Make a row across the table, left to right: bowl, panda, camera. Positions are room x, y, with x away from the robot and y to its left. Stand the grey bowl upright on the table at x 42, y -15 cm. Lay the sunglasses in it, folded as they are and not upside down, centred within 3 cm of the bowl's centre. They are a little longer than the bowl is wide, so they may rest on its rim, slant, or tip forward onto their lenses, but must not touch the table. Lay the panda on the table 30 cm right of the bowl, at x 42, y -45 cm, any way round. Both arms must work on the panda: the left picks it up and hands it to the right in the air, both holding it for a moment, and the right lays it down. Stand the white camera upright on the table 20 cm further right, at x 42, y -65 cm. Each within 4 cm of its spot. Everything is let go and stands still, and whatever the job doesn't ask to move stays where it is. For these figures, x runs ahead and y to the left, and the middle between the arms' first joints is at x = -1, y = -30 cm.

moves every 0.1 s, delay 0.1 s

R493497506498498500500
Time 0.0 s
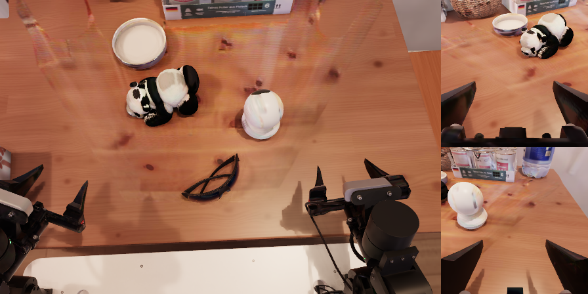C571 R559673296491546588401506487087 L431672292528540587406496532087

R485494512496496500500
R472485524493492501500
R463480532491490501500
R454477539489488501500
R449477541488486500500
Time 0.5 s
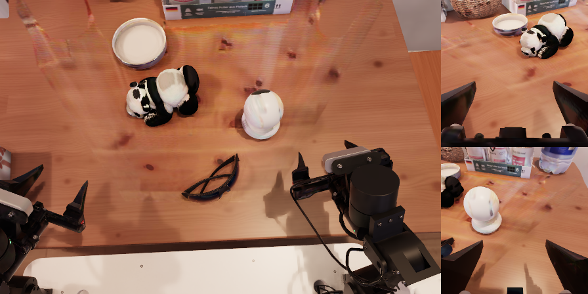C571 R545668307480559578404504473087 L431672292528540587406496532087

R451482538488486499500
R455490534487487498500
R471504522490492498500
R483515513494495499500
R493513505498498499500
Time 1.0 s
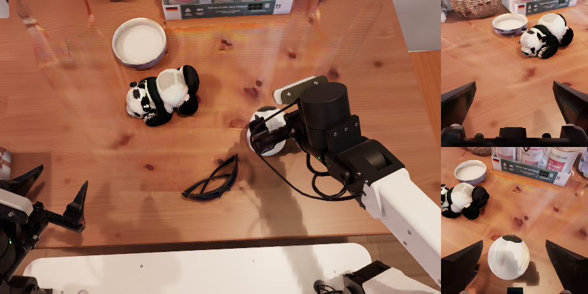C571 R529664320471571565409501459087 L431672292528540587405496532087

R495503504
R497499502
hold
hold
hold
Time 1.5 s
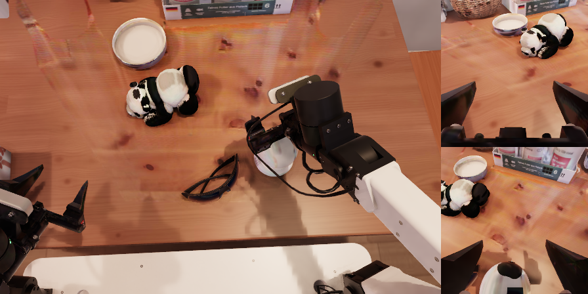C571 R527666321470571564409500458087 L431672292528540587405496532087

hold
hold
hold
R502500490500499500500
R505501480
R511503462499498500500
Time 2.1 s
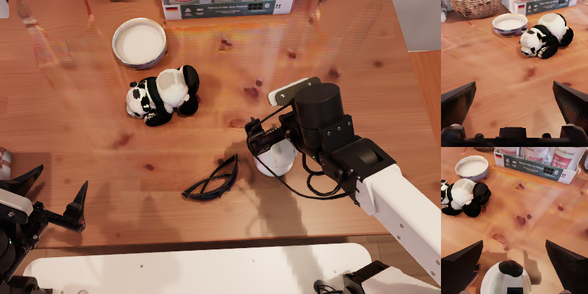C571 R527665319470570564410501457087 L431672292528540587405496532087

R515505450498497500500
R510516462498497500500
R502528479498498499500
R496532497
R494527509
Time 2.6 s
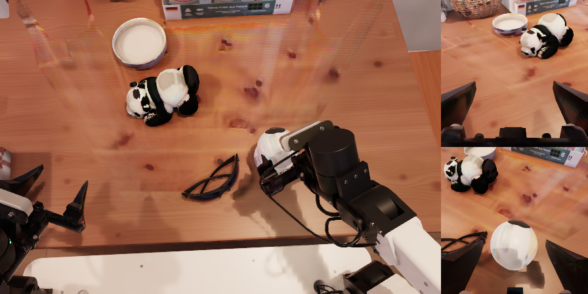C571 R531674304468572561412501453087 L431672292528540587405496532087

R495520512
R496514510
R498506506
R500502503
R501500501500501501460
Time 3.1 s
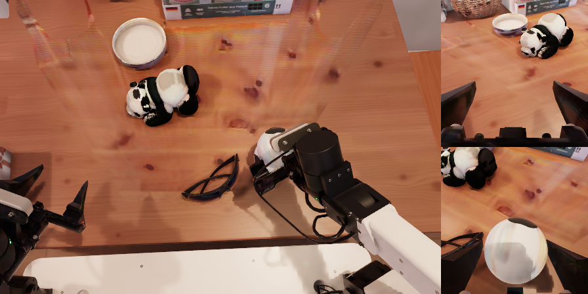C571 R529680308467571562412501453087 L431672292528540587405496532087

R501500500500501501460
R501501499500500501460
R501501499500500500460
R500501500499500500460
R500493500
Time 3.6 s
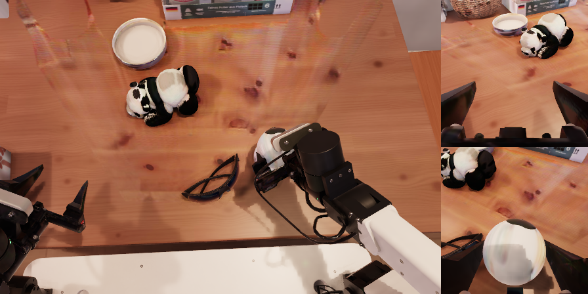C571 R530680308467571563412501453080 L431672292528540587405496532087

R501485499
R500480500
R499476502
R499484502
R499492502
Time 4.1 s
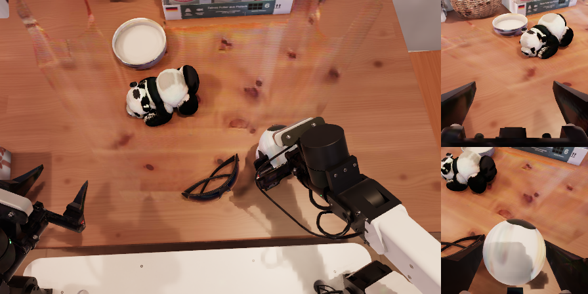C571 R530674307468572562412501453080 L431672292528540587405496532087

R499496502
R498495503
R498494503
R498494503
R498495502
R499497502
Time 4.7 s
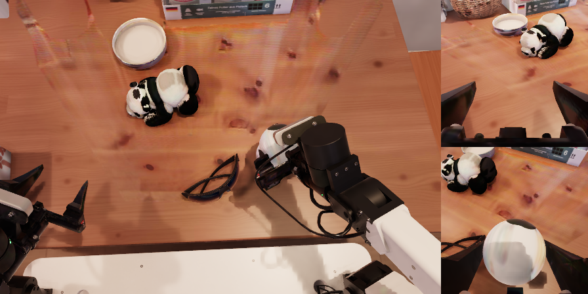C571 R530674307468572561412501453080 L431672292528540587405496532087

R499498502
R499498501
hold
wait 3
R507500507
R514500514
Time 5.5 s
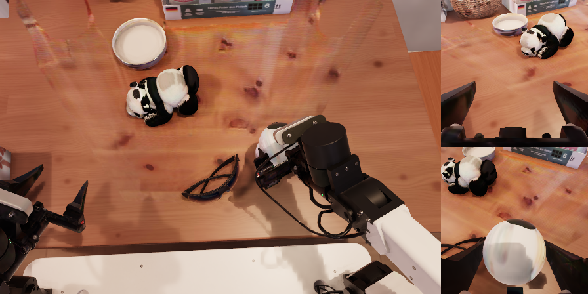C571 R530673308468571562411500454080 L431672292528540587405496532087

R527500527
R535499535
R543499542
R544499544501497500490
R545499545501497500490
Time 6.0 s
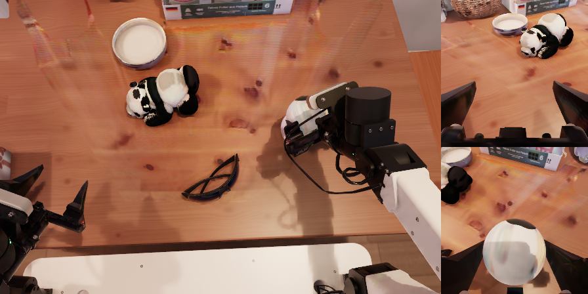C571 R548673326469572563410499457080 L431672292528540587405496532087

R545500545501497500490
R544501543500497500490
R544502541499497500490
R530512529499497501490
R518522517499497501490
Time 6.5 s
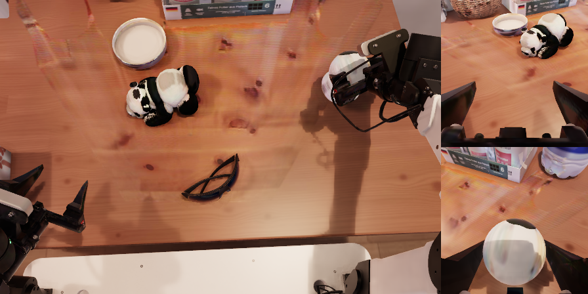C571 R570673349471571564410502457080 L431672292528540587405496532087

R504524505498496502490
R500518501500497501490
R497508500
R497505498
R497503498499498502514
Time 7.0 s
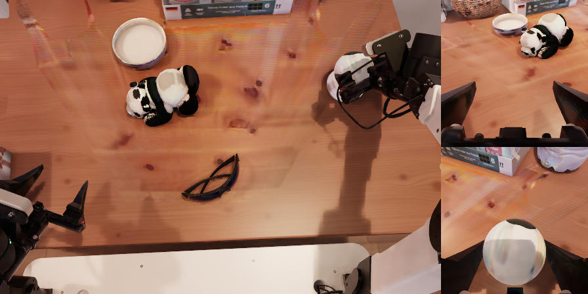C571 R572679351470571563410501456080 L431672292528540587405496532087

R497503497499498502507
R497503497499499502507
R498506495
R498506496
R499504497
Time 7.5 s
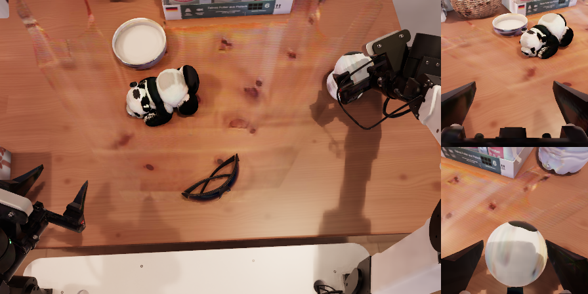C571 R571679351468570564411501455086 L431672292528540587405496532087

R499503497
R499503498
R499502498
R499502499
R499502499
R500502499
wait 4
R502493495 L509500503499504500500
R504487490 L518500507497508501500
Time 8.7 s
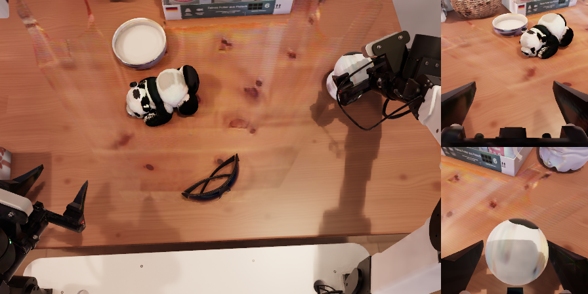C571 R571680350468571563411500455086 L432672292529541587406496533087

R509475482 L531496516496515502500
R511467478 L540492524495520502500
R505467468501501499500 L544490533495527503500
R498470460501503499500 L543490539495530504500
R488481450500505499500 L536491544495533506500
